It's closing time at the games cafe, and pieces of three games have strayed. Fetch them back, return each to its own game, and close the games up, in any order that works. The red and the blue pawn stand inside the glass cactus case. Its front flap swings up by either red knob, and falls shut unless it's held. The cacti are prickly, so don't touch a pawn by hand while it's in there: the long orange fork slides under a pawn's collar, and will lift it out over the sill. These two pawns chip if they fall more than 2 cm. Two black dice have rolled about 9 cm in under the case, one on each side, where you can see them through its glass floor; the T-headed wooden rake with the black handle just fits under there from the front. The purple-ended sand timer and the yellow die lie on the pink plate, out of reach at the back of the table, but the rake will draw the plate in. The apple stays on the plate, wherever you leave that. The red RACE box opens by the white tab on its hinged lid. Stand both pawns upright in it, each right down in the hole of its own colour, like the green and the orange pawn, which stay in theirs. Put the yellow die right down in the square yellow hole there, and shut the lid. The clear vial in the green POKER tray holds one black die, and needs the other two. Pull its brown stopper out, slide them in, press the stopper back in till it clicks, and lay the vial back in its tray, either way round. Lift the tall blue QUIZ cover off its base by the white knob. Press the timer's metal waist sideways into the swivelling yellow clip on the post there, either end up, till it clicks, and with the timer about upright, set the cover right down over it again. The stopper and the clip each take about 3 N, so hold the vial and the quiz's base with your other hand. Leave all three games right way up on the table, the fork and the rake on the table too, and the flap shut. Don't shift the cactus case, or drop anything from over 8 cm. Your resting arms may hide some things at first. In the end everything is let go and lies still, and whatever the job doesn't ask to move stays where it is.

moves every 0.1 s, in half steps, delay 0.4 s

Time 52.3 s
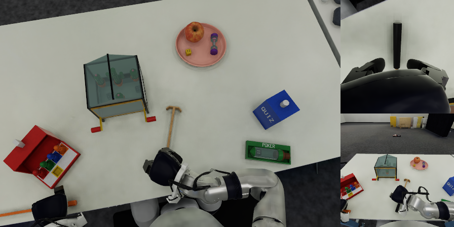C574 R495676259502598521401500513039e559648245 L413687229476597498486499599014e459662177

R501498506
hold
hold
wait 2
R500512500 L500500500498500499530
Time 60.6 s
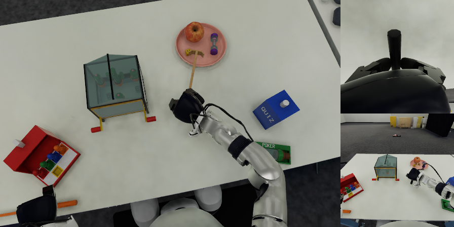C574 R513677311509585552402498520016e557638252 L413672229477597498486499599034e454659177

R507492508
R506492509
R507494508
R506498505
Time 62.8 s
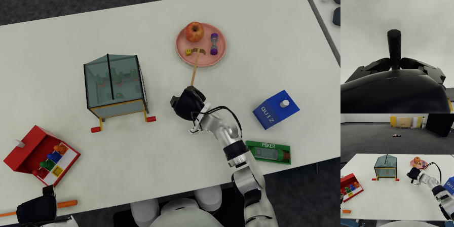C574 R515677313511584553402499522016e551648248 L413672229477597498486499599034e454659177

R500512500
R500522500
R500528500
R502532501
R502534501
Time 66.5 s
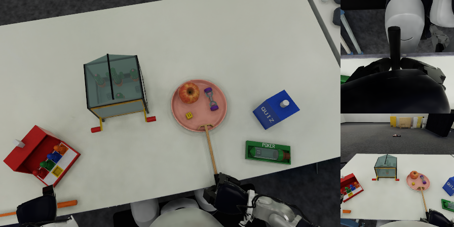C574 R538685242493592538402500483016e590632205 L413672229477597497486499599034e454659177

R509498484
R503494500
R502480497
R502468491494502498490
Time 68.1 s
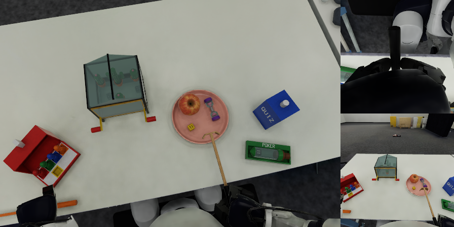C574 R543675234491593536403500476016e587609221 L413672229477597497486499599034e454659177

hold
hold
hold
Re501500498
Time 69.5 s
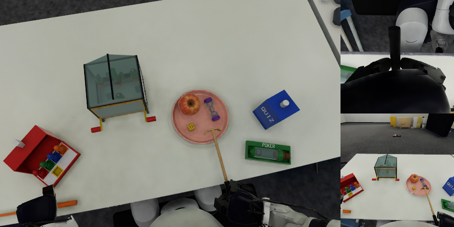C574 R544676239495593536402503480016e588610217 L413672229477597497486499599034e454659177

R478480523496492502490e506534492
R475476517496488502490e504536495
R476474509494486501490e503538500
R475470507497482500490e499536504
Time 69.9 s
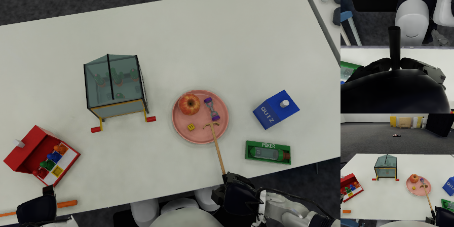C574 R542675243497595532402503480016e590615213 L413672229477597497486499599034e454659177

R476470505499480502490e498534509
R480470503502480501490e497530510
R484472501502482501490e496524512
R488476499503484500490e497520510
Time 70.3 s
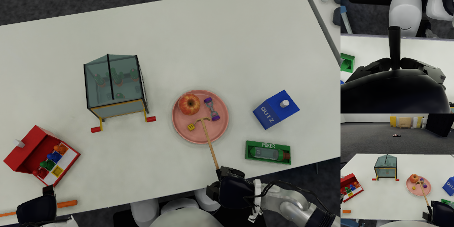C574 R537671246492595531404500473016e591622212 L413672229477597497486499599034e454659177

R490480500503488500490e497514510
R494484501503492500490e497508508
R499488504e499502504
R501492506
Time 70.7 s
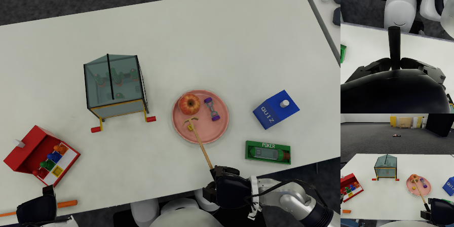C574 R533666246487595530408499461016e591628213 L413672229477597497486499599034e454659177

R500492507
R498492509
R498492509
R501494506
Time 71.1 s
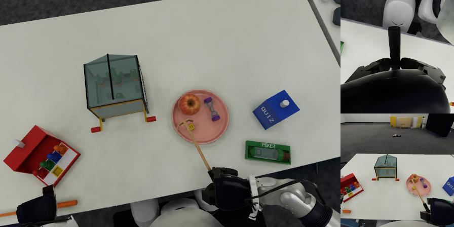C574 R532665245486595529410500457016e590630214 L413672229477597497486499599034e454659177

R500496503
hold
hold
hold
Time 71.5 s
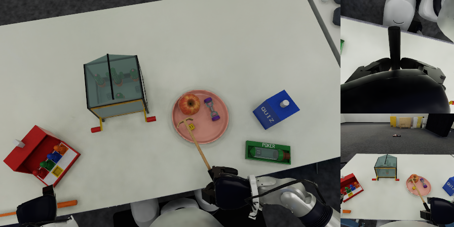C574 R532664246485594530410500457016e590630214 L413672229477597497486499599034e454659177

hold
R480496510500506500490
R459492522500514500490
R443492523498518503490
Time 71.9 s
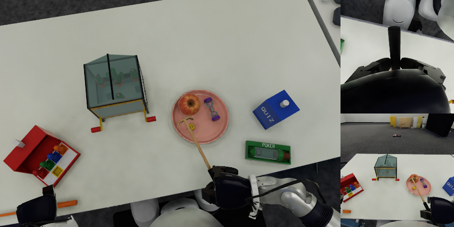C574 R532664246485594530410499457016e590630215 L413672229477597497486499599034e454659177

R443498517493520502490
R444498518493520500490
R443496520494520498490
R443498520496520499490
R445498521496520499490
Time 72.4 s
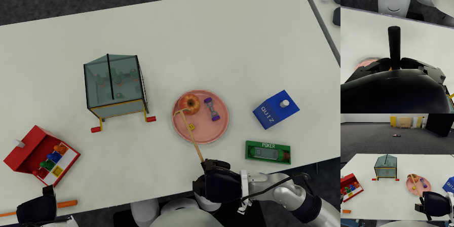C574 R525662252487593534407500464016e587635221 L413672229477597497486499599034e454659177

R448504524498520499490
R448510526500520497490
R448512526501520498490
R445512527503520500490
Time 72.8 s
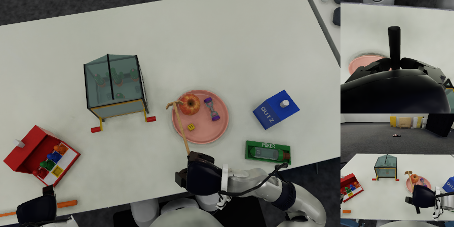C574 R514660256490594533403499476016e579643231 L413672229477597497486499599034e454659177

R447530521504518498490
R448548516506518499490
R456550512506514499490
R461554509506512499490
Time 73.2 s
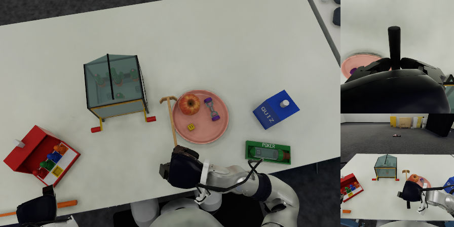C574 R504662259494595532401498487016e569650237 L413672229477597497486499599034e454659177

R468554506507508500490
R472550501507506500490
R477530501506502502490
R481522499506500502490
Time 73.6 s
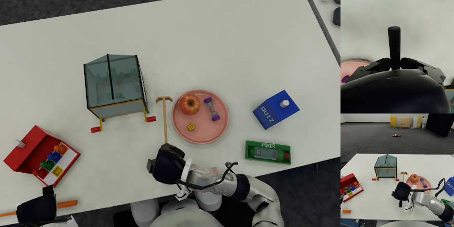C574 R496670262498595532400499497016e560656237 L413672229477597497486499599034e454659177

R486520499505500504490
R487518498505498504490
R487510498505498504490
R487508498505498504490
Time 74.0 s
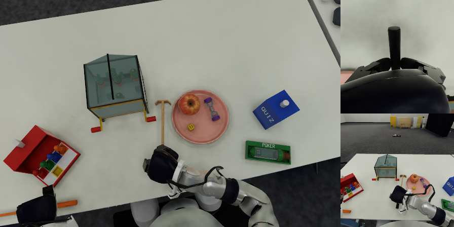C574 R493679262501595532400501501016e556660234 L413672229477597497486499599034e454659177

R488506496505498504490
R488506496505496504490
R488506496505496504490
R488504496505496504490
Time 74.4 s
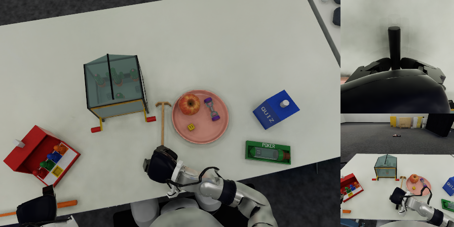C574 R492684263502595532400501502016e556661233 L413672229477597497486499599034e454659177

R488498496505496504490
R489496494505496504490
R489496494
R490494493
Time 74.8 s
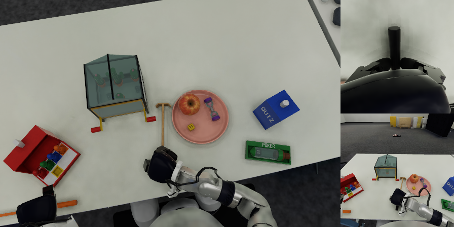C574 R492687263501595532400501502016e556661232 L413672229477597497486499599034e454659177

R490494493
R490494493
R492496494
R494496495
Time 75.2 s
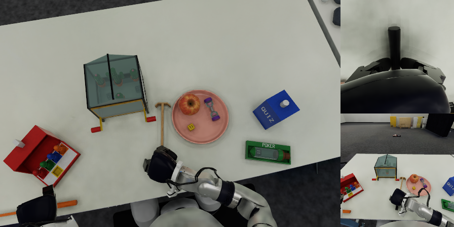C574 R492687263500594533400499502016e556661232 L413672229477597497486499599034e454659177

R497496498
R498496499
R497496500
hold
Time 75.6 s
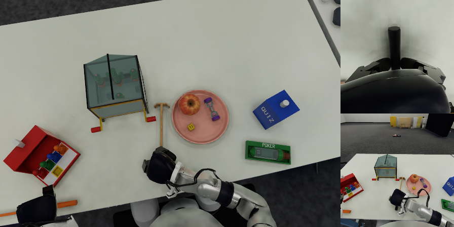C574 R491687262500594534400500501016e555661231 L413672229477597497486499599034e454659177

hold
hold
R500498503500502500530 L521492508502514504509
R499498502500502500530 L543482516504528505509
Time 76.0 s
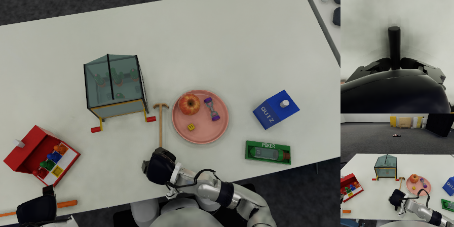C574 R491687262499594534400499500016e555661231 L413672229477597497486499599034e454659177

R500498503500502500522 L564486525507540508508
R502500501500500500515 L571494528507544508506
R502470501500502500510 L567500524506540505506
R502440501501502498508 L561502522505536504505
R502422501500502500506 L556504519503532502505
R498440526503510500506 L554504518505530504505
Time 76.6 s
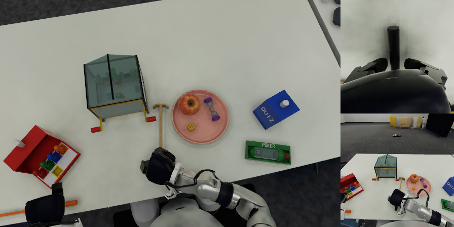C574 R490686262499594534400499501031e555661232 L420670231473596503501497600038e455659175

R496458552504520498505 L554504518505530504505
R494472565505526496505 L551504518503530502505
R518484570506530495505 L554506518502532504505
R537492572508532496505 L557506517504532505505
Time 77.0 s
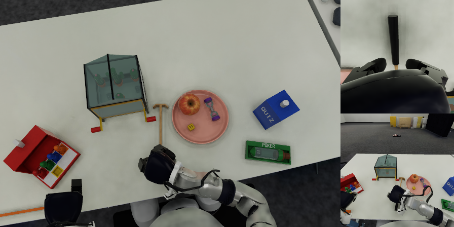C574 R490676263500593536400499503035e554660234 L430669235472595512523494597038e456659174

R541496562510528497505 L550504517505528504500
R555496543510528497505 L553506516503530502500
R571498528512530497505 L556506519503532502500
R570496517511528498500 L553504516503528502500
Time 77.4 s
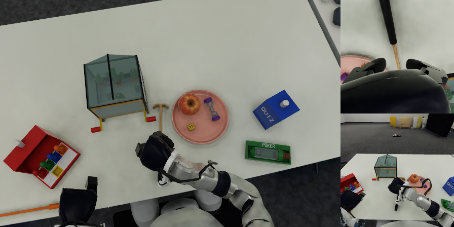C574 R490671274506592539401500517035e550658238 L438670238472594520540493591039e457659174

R564502495511526498500 L553504516503530502500
R567510477511528498500 L556504519505532504500
R560512472511524498500 L553504516503530502500
R531500485508514499500 L559504518505532504500
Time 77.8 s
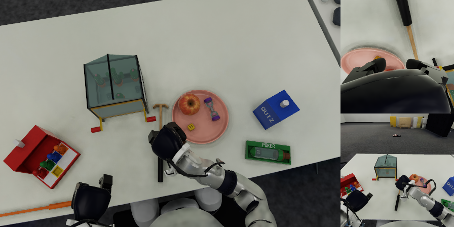C574 R501671280516589542406501533036e554658237 L446670242473592527555492583039e458660175

R510496497506504499500e514490505 L569506521505538504500
R504500501e512488514 L577506524505544506500
L579506524504544505500
R500504497 L581506522504544505500
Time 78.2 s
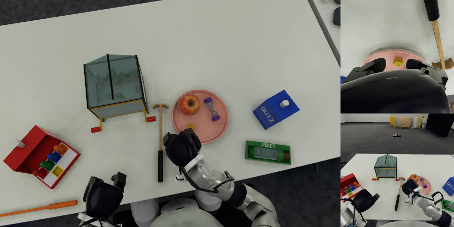C574 R511673277522587544412499547036e560661230 L455670245475591534569492572039e457661178

L582508520503544502500
L581510522502546504500
L581508522502546504500
Re508488513 L556508512500530503500
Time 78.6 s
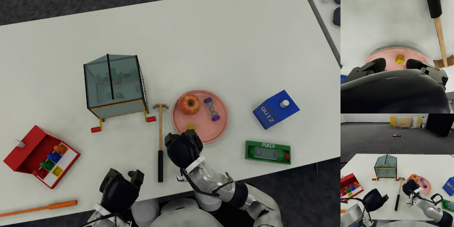C574 R512673277523586545412498548036e562660231 L466670250480588543585493553039e457663184

Re508488516 L550510507500526500500
L550506510502526501500
L552504514502528501500
L540504507500520500500
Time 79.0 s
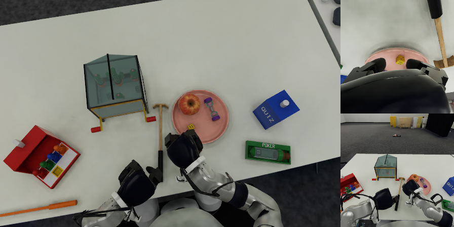C574 R512673277523586545412499548036e562659231 L478670254488586550595496530039e456664192

L532510504501518498500
L528512503501516498500
L526512505503516500500
Re505488514 L526510505501514498500
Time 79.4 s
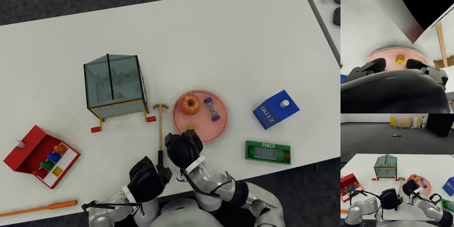C574 R512673277523586545412499548036e563658232 L485671256493585552599498517039e457665197

Re507486515 L525510503501512498500
L525508503500512500500
L524508505502512501500e489494512
L522506504501512498500e486492509
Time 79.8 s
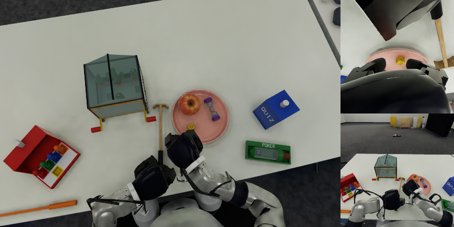C574 R512673277523586545412499548036e563658232 L488673257496585553600498509039e457665199

L517502500501508496500
L514498501501504496500
L510498500
L508498499
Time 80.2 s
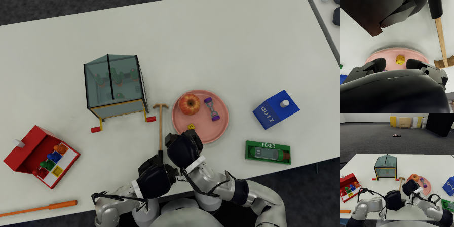C574 R512673277523586545412499548036e563657234 L490675258498584554600500504039e457665200

L507496500
L507496500
L506498499
L506500499
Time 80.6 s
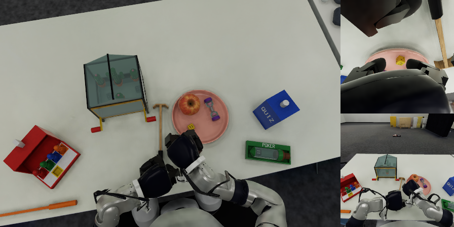C574 R512673277523586545412499548036e563657234 L491676258500584554600499502039e455664200

hold
hold
hold
hold
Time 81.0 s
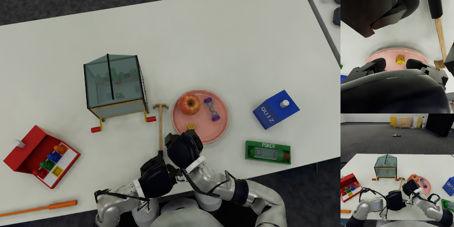C574 R512673277523586545412499548036e563657234 L492675258500584554600499501039e455664201

L500510500
L499520502
L496530502
L494532501e478490489
L494532501e473488490
L497532500
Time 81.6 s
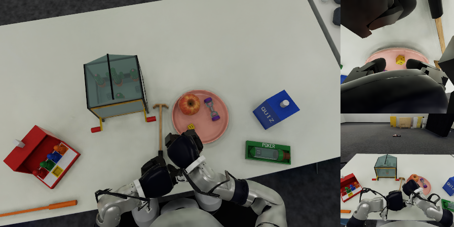C574 R512673277523586545412499548036e563656234 L492676258501584554600498501039e455664200

L503518502
L496518502
L494518501e478488499
L494520501e474484501
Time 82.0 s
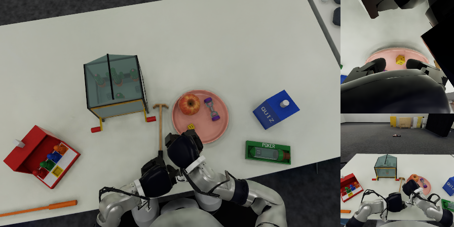C574 R512673277523586545412499548036e563656234 L492681258501584554600498501039e453663199

L498518499
L504516501
L499516502
L494516501e482488504
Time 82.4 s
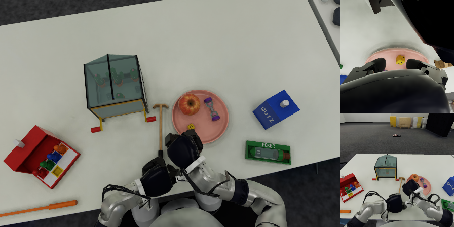C574 R512673277523586545412499548036e563656234 L492685258500584554600499501039e452662198

L497508500e482486504
L496508499
L494506498
L494508498
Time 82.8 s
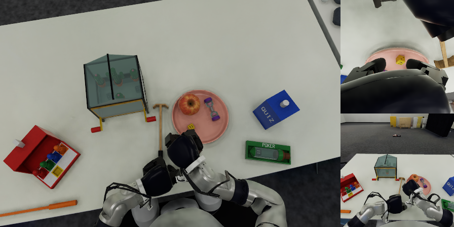C574 R512673277523586545412499548036e563656234 L492687258502584554600498500039e450661199

L494508498
L494508498
L494508498
L494506498
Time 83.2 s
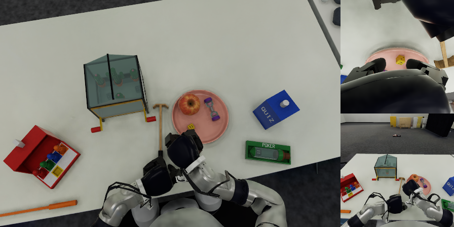C574 R512673277523586545412499548036e563656234 L493687259502583555600497500040e448660200

L494506498
L494506498
L494506498
L494506498
L495506496
L495506496
L497506498
L497504498
L497504498
L497504498
L497504498
L497504498
L497504498
L497504498
L498504499
L498502499
L498502499
L498504499
L498504499
L497498498499498502460
L498492499499498502460
L501492498500500500473
L503492500501500498489e489492504
L504494501501500498489e491492506
L507494500502502497489
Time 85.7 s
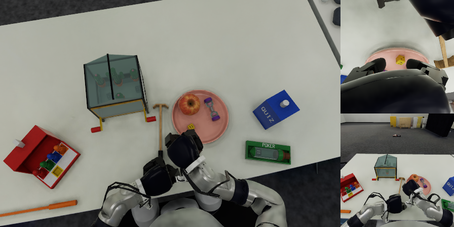C574 R512673277523586545412499548036e563656234 L492687259501584555600498501023e448659200

L506494502
L506494502
L506494502
L506494502
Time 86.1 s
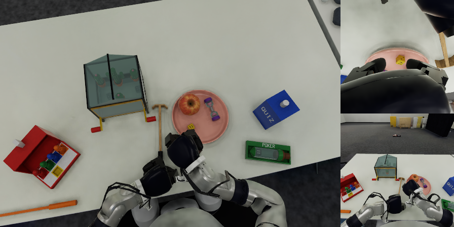C574 R512673277523586545412499548036e563656234 L491687258500584554600499502015e446658200

L504496501
L504496501
L506494502
L504496501
L504496501
L506494502
L503496502
L504496501
L504496501
L496484489501506498490
L488474476500512500490
L473468455501518498490
L466466448504518495490
L481470469506512492490e465456477
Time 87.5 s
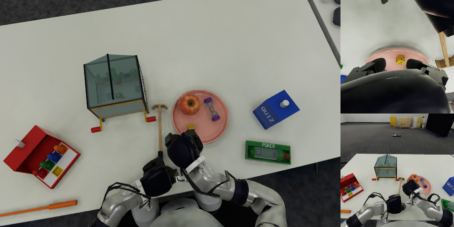C574 R512673277523586545412499548036e563656234 L491687258500584554600499501015e445658199

L476464485504492491490e473460475
L465460487502474491490
L451458482498462493490
L449454492502460494490
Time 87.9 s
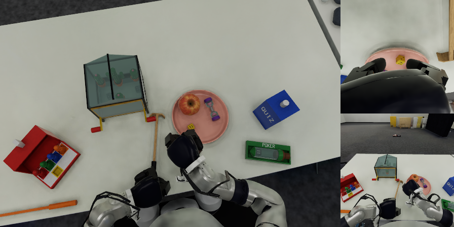C574 R512673277523586545412499548036e563656234 L484686249501586551600503493015e440652194

L465474504504470495490
L479498515504482495490
L493514520504492495490
L495522516501496496490
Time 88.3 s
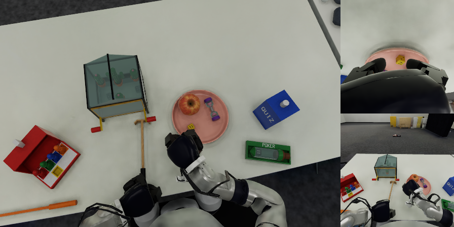C574 R512673277523586545412499548036e563656234 L477682243495589546600502507015e436645187

L497510518
L496502519
L497494520
L498492523502500497490
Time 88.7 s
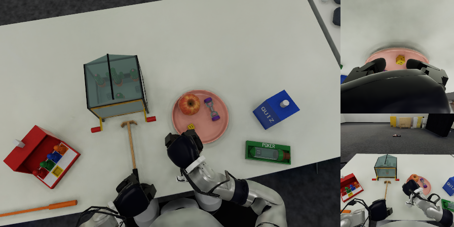C574 R512673277523586545412499548036e563656234 L473684244492589544598500518015e436643184

L500492517
L500492517
L499492519
L499490519
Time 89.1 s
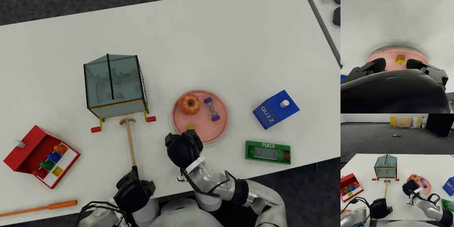C574 R512673277523586545412499548036e563656234 L472685246491590543598501518015e436645187

L499490519
L499490522502498497490
L499490519
L501490513
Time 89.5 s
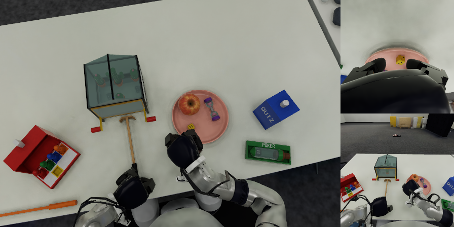C574 R512673277523586545412499548036e563656234 L472686248492590543598501518015e436646189

L501490508
L500490510
L500490510505500496490
L500490510505500496490
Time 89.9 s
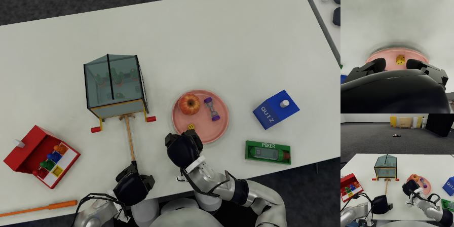C574 R512673277523586545412499548036e563656234 L472685250492591542598501518015e436646190

L501490508
L500492507
L499494504
L500496503
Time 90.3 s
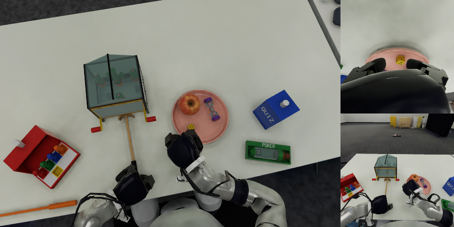C574 R512673277523586545412499548036e563656234 L472685250492591541598501518015e436646191

hold
hold
hold
L497498518
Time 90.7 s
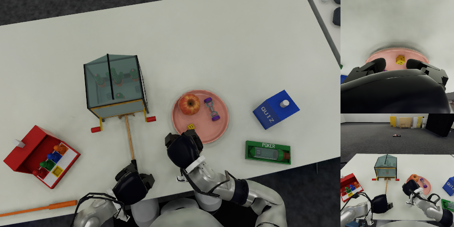C574 R512673277523586545412499548036e563656234 L472685251493590543598499518015e436646191

L493498532
L490502540
L490508537493500500490
L489508539493500500490
L489508539493500500490
